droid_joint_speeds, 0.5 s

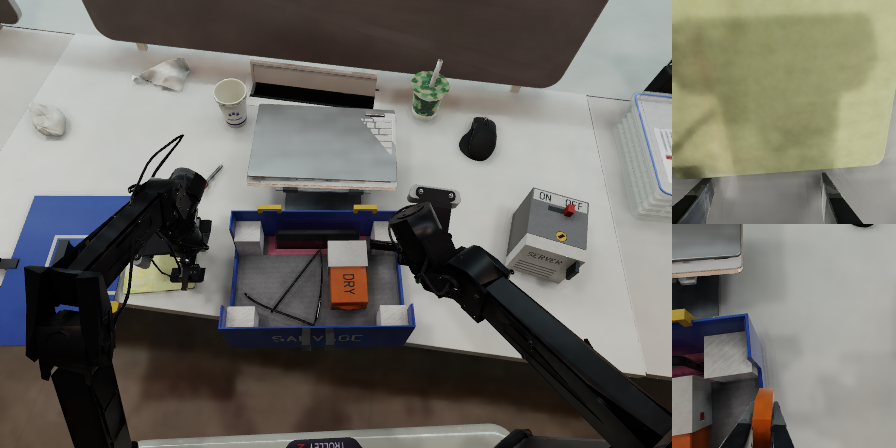R joints 32 83 68 -42 25 34, 352 -174 174, 65 -10 -75, -17 -98 -2, 9. L joints -9 120 90 -60 -1 -99, 391 236 13, 0 -1 -100, 100 -1 0, 65. Camera 4 8 850, 49 -5 -87, -4 -100 4

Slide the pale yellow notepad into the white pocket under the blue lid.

[0.15, 0.14, -0.29, 0.53, 0.00, -0.15, 1.00, 0.00, 0.00, 0.00, 0.00, 0.00, 0.00, 0.26]
